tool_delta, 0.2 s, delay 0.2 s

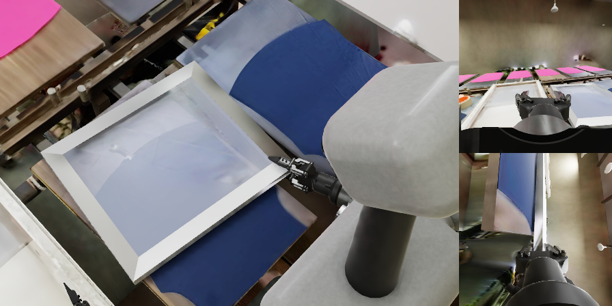R 110 1252 714, -83 19 52, -16 -98 11, 37. L -341 1031 304, -51 27 81, 85 0 53, 89. Camera 1266, 0 86 51, 100 0 0

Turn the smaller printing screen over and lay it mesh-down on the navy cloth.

R498517499502500500463
